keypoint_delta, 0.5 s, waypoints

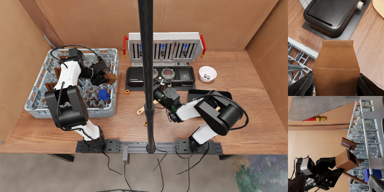R -4 673 484, -72 1 70, 1 100 -1, 65. L -215 681 534, 56 75 36, 48 6 -88, 44. Camera 880, 0 86 52, 100 1 0

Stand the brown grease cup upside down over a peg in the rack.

R500500500500497500500506500 L478480557366557433401563416
